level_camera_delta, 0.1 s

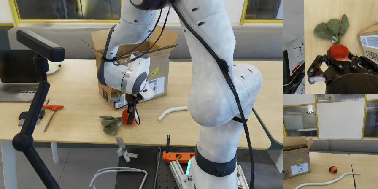R -59 694 946, -17 98 12, -1 -12 99, 75. Camera 728, 0 51 86, 100 0 0

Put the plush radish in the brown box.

R498510507502499499459
